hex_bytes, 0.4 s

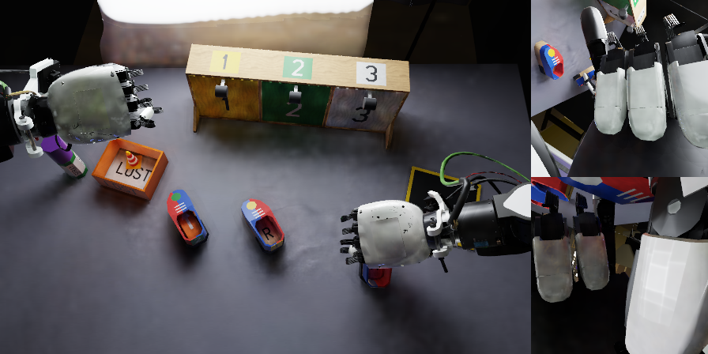R 182 665 173, -1 96 -28, 100 0 -2, 42, tips 39 105 69, 43 38 75, 22 73 5, 37 71 -9, 48 71 -25. L -212 535 350, 19 98 8, 97 -20 14, 49, tips 44 -109 72, 43 -34 75, 22 -72 11, 34 -72 -3, 47 -70 -18. Camera 726, 0 92 40, 100 0 0

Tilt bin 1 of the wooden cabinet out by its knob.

7887EB7E07FA9A9793BCE800800800800800800800800800800800800800800800833A448888217F7945802800800800800800800800800800800800800800800800
